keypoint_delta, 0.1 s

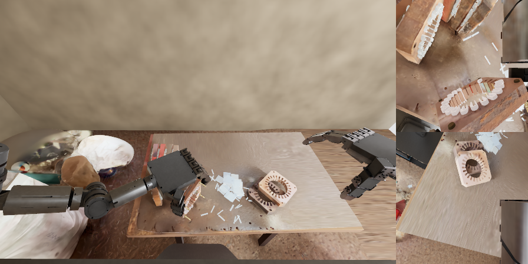R 475 498 312, -14 99 -9, -32 -13 -94, 162, tips -100 4 163, -213 -171 119, -192 -197 120, -52 -80 41, -34 -101 43. L -42 613 302, -4 100 -2, 27 3 96, 97, tips -104 8 160, -157 140 142, -129 156 145, -47 84 40, -29 104 40. Base. Camera 758, 0 70 72, 100 -1 0

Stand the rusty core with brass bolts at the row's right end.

R500500500500500500500500500t500500500m500500500r500500499l500500500 L502499504495498486506501517t500500500i499501500m499501500r500500499 B500500500
